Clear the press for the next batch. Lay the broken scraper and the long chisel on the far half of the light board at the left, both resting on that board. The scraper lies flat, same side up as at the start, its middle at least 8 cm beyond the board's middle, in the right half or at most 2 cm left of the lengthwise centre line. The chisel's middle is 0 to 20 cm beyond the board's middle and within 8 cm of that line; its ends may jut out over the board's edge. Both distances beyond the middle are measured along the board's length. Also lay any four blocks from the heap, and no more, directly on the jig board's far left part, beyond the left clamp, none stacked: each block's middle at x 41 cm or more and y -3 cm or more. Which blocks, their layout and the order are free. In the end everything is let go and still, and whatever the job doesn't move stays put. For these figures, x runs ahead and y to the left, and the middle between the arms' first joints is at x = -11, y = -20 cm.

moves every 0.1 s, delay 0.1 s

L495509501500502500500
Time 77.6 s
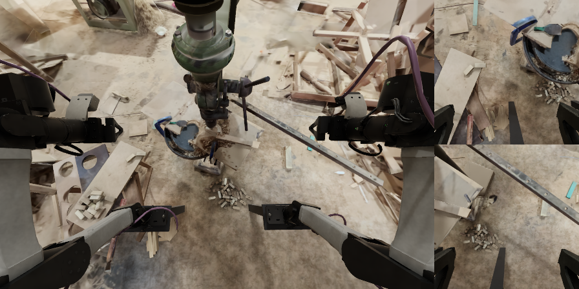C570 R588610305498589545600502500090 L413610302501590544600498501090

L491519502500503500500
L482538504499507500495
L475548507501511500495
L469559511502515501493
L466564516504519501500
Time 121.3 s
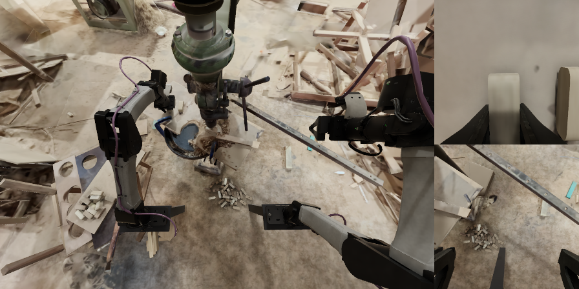C570 R588610305498589545600502500090 L435678372499594533600501501022

hold
hold
hold
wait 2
L500498500500500500519
L500498500500500500519
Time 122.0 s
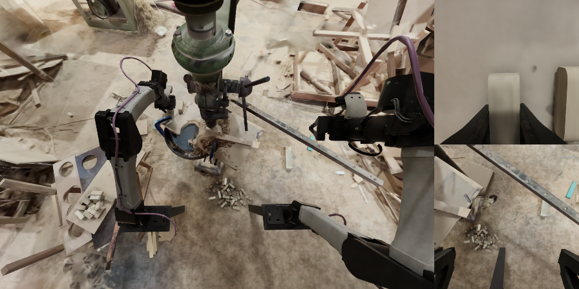C570 R588610305498589545600502500090 L436679372499594533600500501023

L500488502502500499517
L500477504504500499500
L500461507508500499500
L500445509511500499500
L496429507512492497500
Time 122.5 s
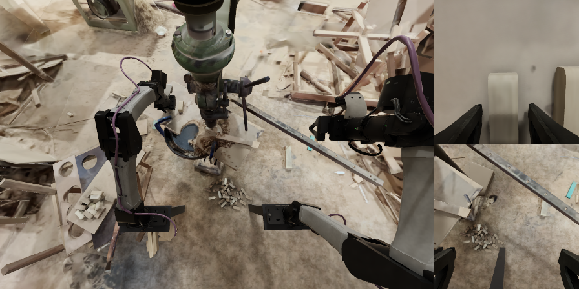C570 R588610305498589545600502500090 L436678373500594534600500501040

L492420503511484496500
L473435482508473494505
L456453464505465493505
L439473445502459492505
L426484443503456493500
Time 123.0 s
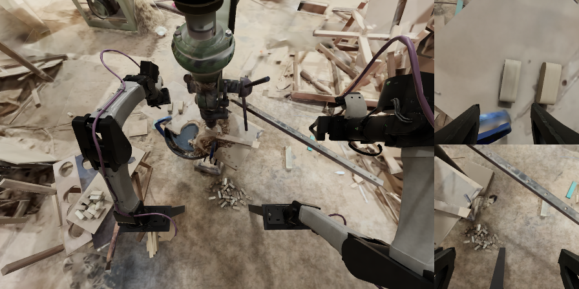C570 R588610305498589545600502500090 L429661363497593537596492527045

L423488445505455493500
L427488447507456494500
L430487449508457494505
L431487449508457495505
L432491445507457495505
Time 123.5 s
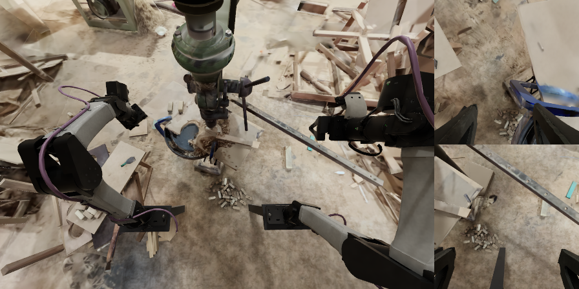C570 R588610305498589545600502500090 L404663340488594531570485570049

L435495442506458495500
L440501437505458494500
L443505436504458494500
L449510434504459494506
L453513433504460494506
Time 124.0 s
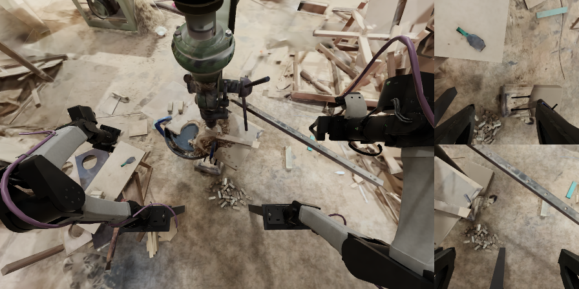C570 R588610305498589545600502500090 L379667313481595523520481596054

L458517431504460494505
L460519431504461494500
L462522431504461494500
L464523431503462494500
L468527430502462494506
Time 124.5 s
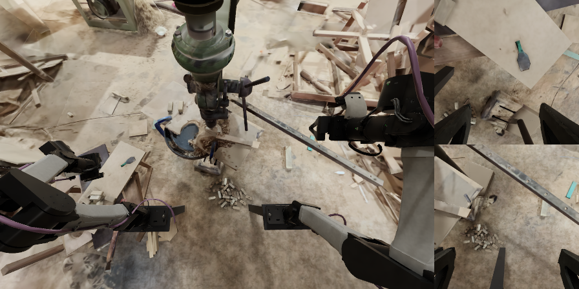C570 R588610305498589545600502500090 L361678280481598512460481590059

L474532427501462493506
L485537424501461492506
L491537423501460492500
L499537427501462493500
L503536430500463493500
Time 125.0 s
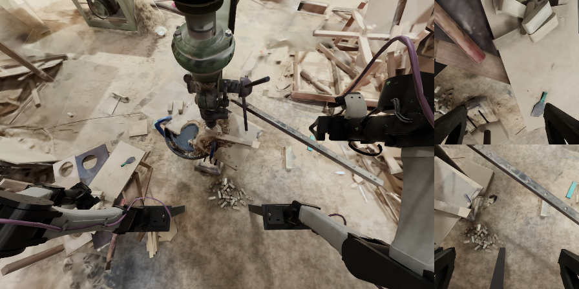C570 R588610305498589545600502500090 L354692252488599505421488559067

L510532438500467494500
L512529444500470494500
L514524452499475495505
L514522458499478496505
L513518466499483496500
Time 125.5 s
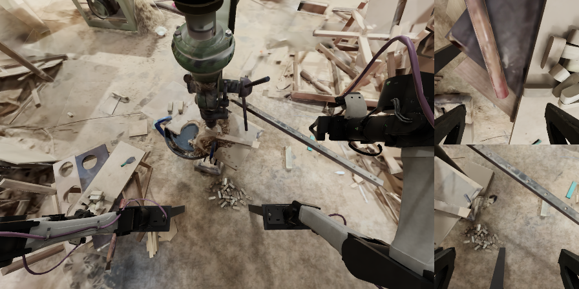C570 R588610305498589545600502500090 L357705228495600501402495521070

L513515471499486496500
L511511477499489496500
L509508481499491497500
L507505485499493497500
L505504487498494498500
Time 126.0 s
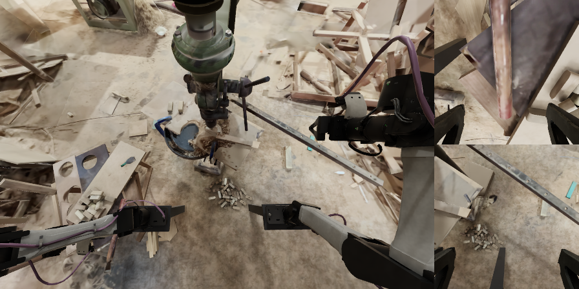C570 R588610305498589545600502500090 L360711219498600501400498505071

L505502490498495498500
L504502490498496498500
L505501492499497497500
L506501493499498497500
L505500494499498497500
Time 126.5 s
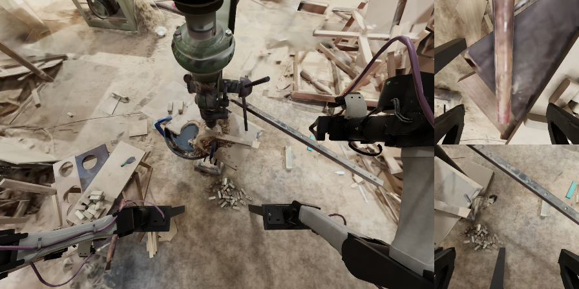C570 R588610305498589545600502500090 L360712217497600501400497501071

L504499495499498497500
L504499495499498497500
L504499495499499497500
L506500496499499497500
L506500497499499497500
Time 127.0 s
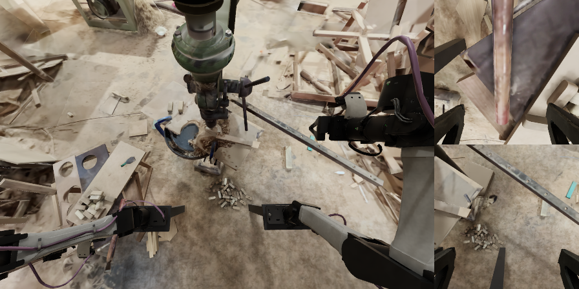C570 R588610305498589545600502500090 L360712216497600501400497500071

L505500498
L503500499
hold
hold
hold
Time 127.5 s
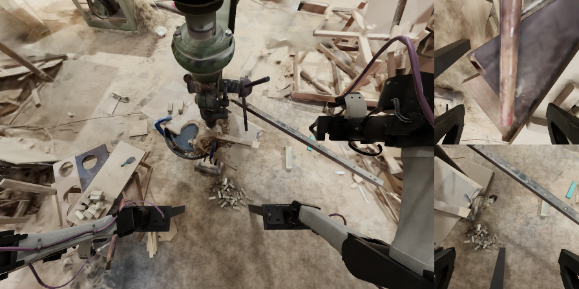C570 R588610305498589545600502500090 L361712215500600500400500499071

hold
L498509496
L497518493500501500500
L495530488500502501500
L492537484499504502500
L489536485499505504500
L488533487498505504500
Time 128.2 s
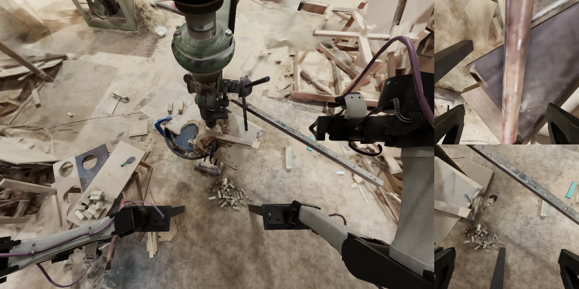C570 R588610305498589545600502500090 L363724211504600502400504498071

L489528491498504505500
L491526494498504505500
L494524497499503504500
L495523498499503503500
L494519498499502503500
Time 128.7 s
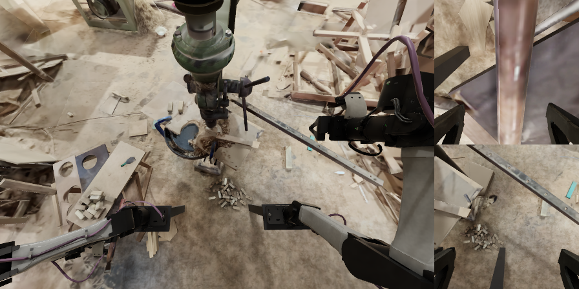C570 R588610305498589545600502500090 L362734210503600501400503500071

L494515498499502504500
L496510499499502503500
L497508499499502503500
L496506499499502502500
L497506499
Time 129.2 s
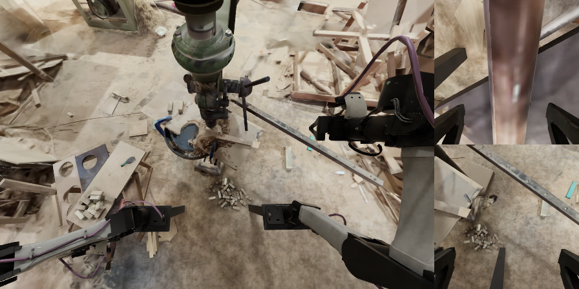C570 R588610305498589545600502500090 L361740210502600500400502501071

L497504499
L498502500
hold
hold
L499500500500502501460
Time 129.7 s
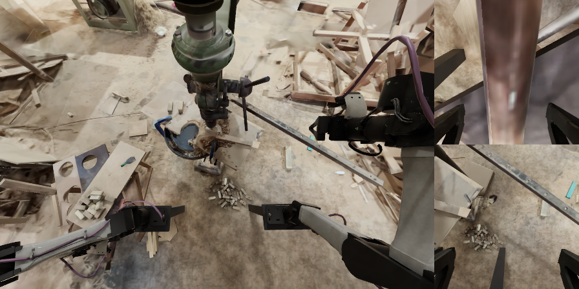C570 R588610305498589545600502500090 L361740209501600500400501501071

L499501501500502501460
L500501501500502501460
L500500501500501501467
L501500501500500501472
L501500501501500500473
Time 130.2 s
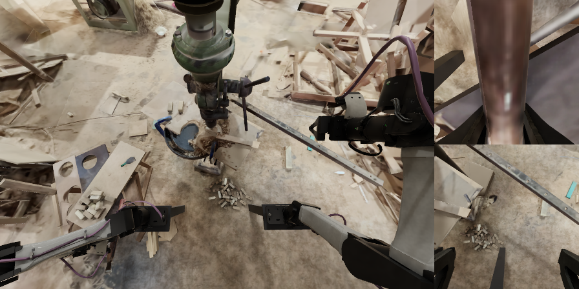C570 R588610305498589545600502500090 L360740209500600500400500502028

L501500501501500500473
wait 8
L501490501
L501479501
L499456501500501500490
L496435499500502501490
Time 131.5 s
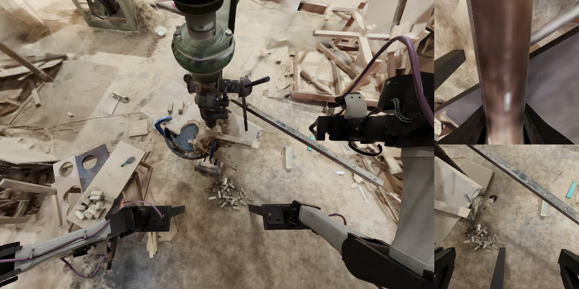C570 R588610305498589545600502500090 L362739210501600500400501503028

L485422511499506503490
L480422525499510504490
L482446554500512501490
L488471577501512498490
L491490587501509496490
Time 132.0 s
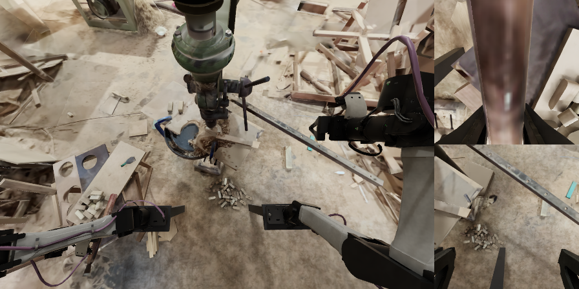C570 R588610305498589545600502500090 L356713223497600499402497519028

L490495586501506497490
L482495583500503499490
L477496583500502501490
L478497584500502501490
L481497584500502500490
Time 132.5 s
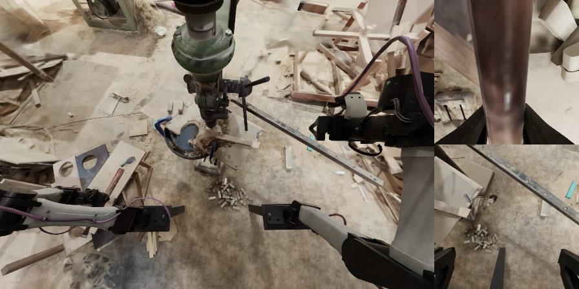C570 R588610305498589545600502500090 L351713256499600500406499535028

L484497583500502499490
L484496583499503498490
L486495582499503498490
L487495581499504498490
L491499572498504498490
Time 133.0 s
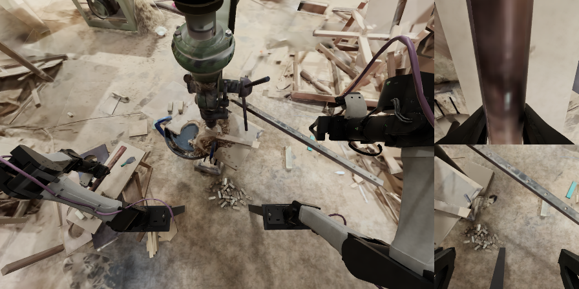C570 R588610305498589545600502500090 L342715292497600501411497545028

L493504565498505497490
L497516548497505497490
L500526535497505497490
L503530519497504497490
L503529510498504498490
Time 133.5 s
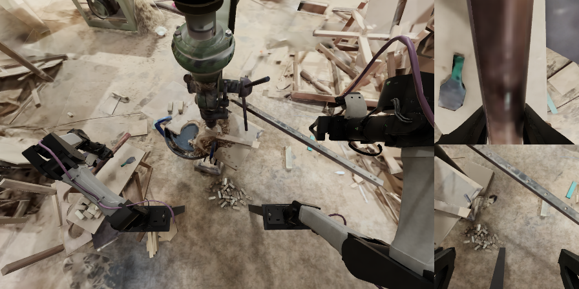C570 R588610305498589545600502500090 L339725315499600500416499554028

L502522507499503499490
L498515509
L495509512502502502490
L494505513503501503490
L494503513503501503490
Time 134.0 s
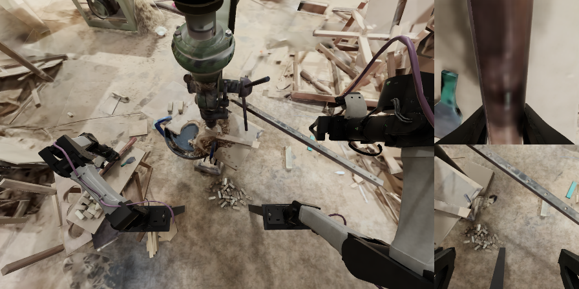C570 R588610305498589545600502500090 L341735314502600497417504555028

L494501513503501503490
L494499513503501503490
L494499512502501503490
L495499511502501503490
L495498511502501503490
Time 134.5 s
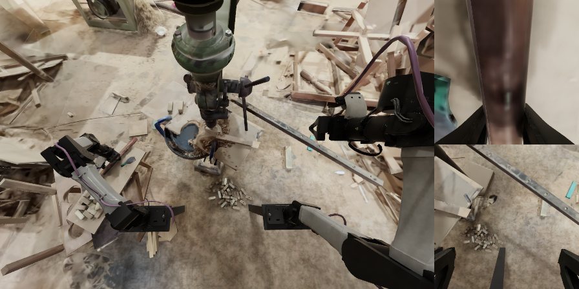C570 R588610305498589545600502500090 L340737314502600498417503556028

L496499510
L496498510
L496498510
L497499509
L497499508
L499499505
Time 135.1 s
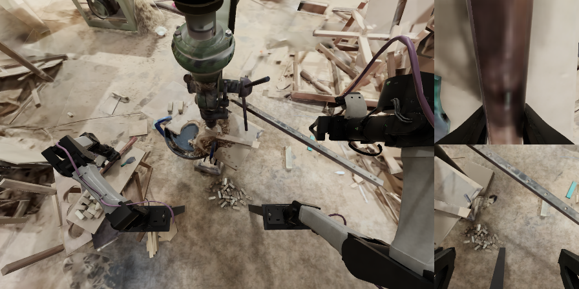C570 R588610305498589545600502500090 L339737316500600499418501557028

L499499502
hold
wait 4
L501498499500499499527
L500498499500499499527
L499488501500499499523
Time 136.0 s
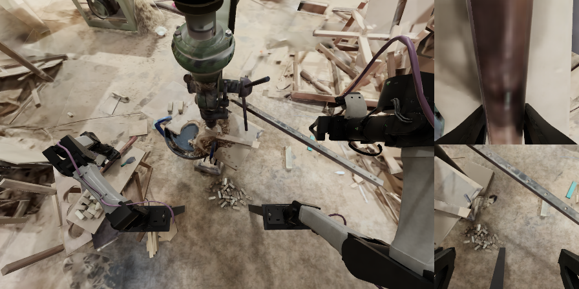C570 R588610305498589545600502500090 L339736317499600500418499557041

L499479501
L500465500499501499500
L498450501499503501500
L497439491500514505500
L499436478499524508500
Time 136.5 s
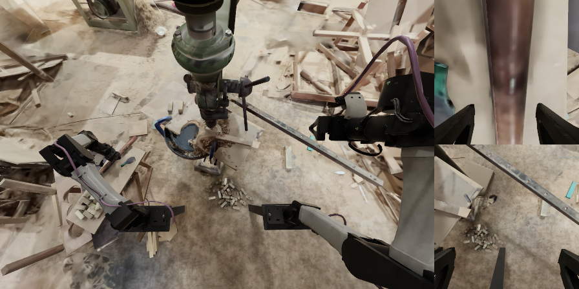C570 R588610305498589545600502500090 L340730316501600499418501558053

L503452450497534511500
L502469433497540513500
L500482417497543515500
L493487414498544517500
L488485422500545520500
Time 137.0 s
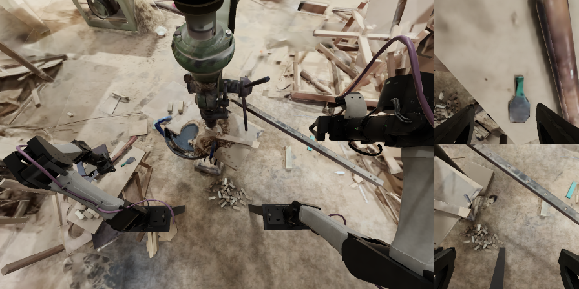C570 R588610305498589545600502500090 L349717291496600495446502584053

L485483431501546521500
L482483441501544521500
L482484446500542521500
L483488457500538519500
L485490465500535517500
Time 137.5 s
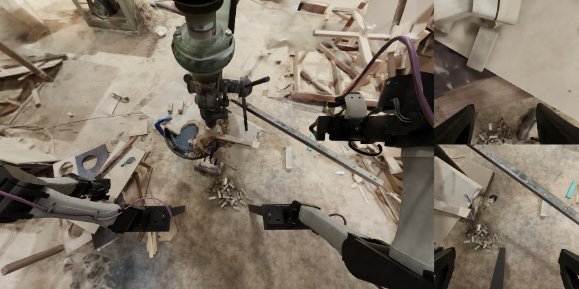C570 R588610305498589545600502500090 L353715259483599499487499599053

L484495478501531516500
L485498486501527514500
L485501494501522513500
L489505498501518510500
L495508499500513507500
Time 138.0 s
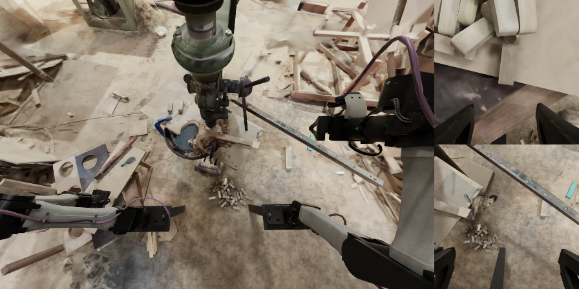C570 R588610305498589545600502500090 L351716249473596506517499599053

L497507499500510505500
L497504500501507505500
L497503500501506505500
L497501500501504504500
L499500500501503504500
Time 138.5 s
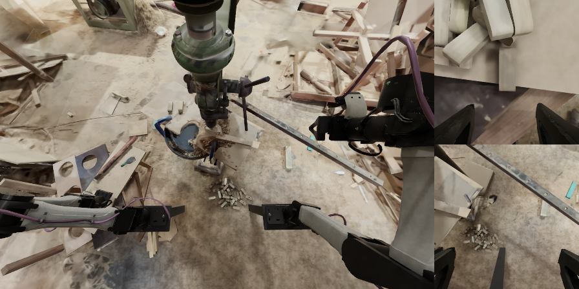C570 R588610305498589545600502500090 L350719249471595508526500597053

L499499499501502503500
L500499499501502503500
hold
L501499499501501502505
hold
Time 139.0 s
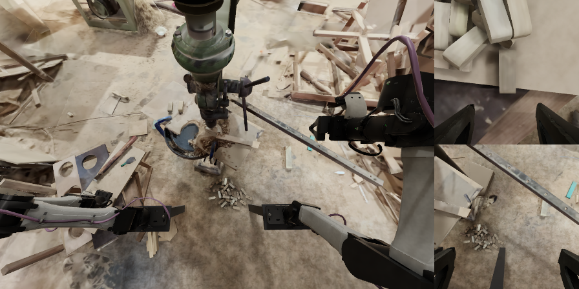C570 R588610305498589545600502500090 L350719249469595509528500596054

hold
hold
hold
hold
hold
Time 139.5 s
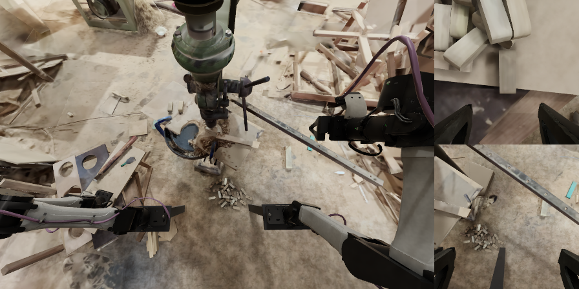C570 R588610305498589545600502500090 L349719249468594510528500596057

hold
L497510501
L494519503
L491527505
L486528506
L484524506501501503500
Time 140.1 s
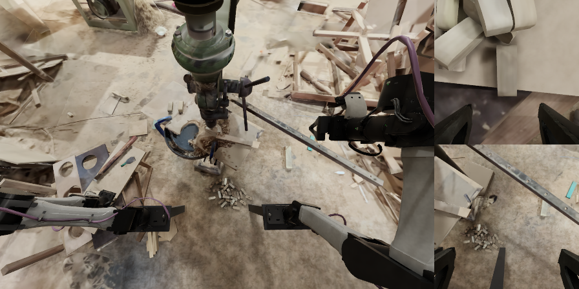C570 R588610305498589545600502500090 L350727249471595509528500596057

L485522505501500504500
L489516505501500503500
L491513505
L491509504
L492507504
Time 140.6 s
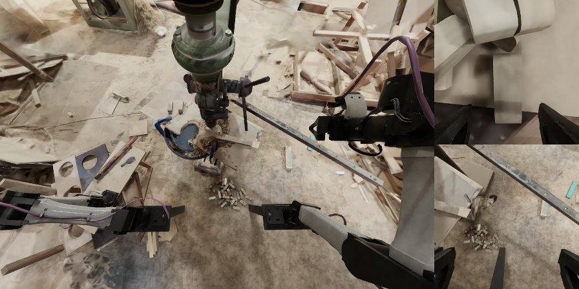C570 R588610305498589545600502500090 L347735250470595509528500596057

L494505504
L495504504
L496503503
L496501503
L497500503
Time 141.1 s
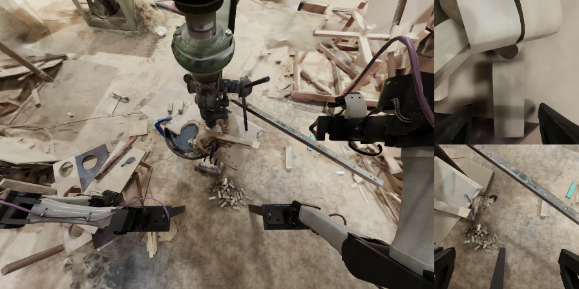C570 R588610305498589545600502500090 L346737250469594510528500596057

L497500503
L497500503
L498500503
L499501502
L501501502
hold
